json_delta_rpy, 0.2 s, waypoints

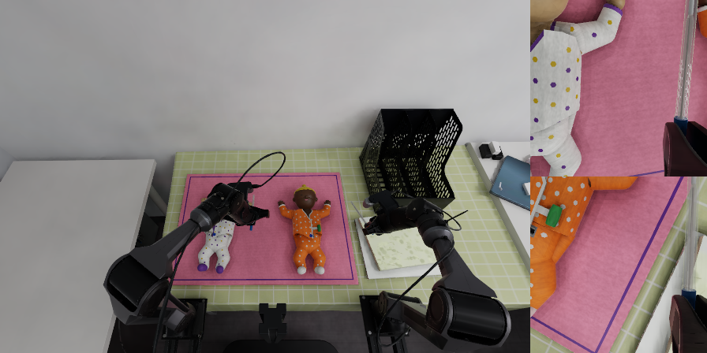R 233 -278 121, 22 27 -94, 41 -90 -16, 7. L 250 94 148, 13 -20 -97, -6 -98 19, 8. Camera -85 37 934, 53 1 -85, -2 -100 -2

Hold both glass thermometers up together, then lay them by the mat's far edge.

{"right": {"position": {"x": 10.5, "y": 29.8, "z": 20.0}, "rotation": {"roll": 2.3, "pitch": 0.6, "yaw": -4.2}, "grip": 0.00}, "left": {"position": {"x": 9.7, "y": -15.2, "z": 40.0}, "rotation": {"roll": -7.2, "pitch": -0.4, "yaw": 0.4}, "grip": 0.00}}
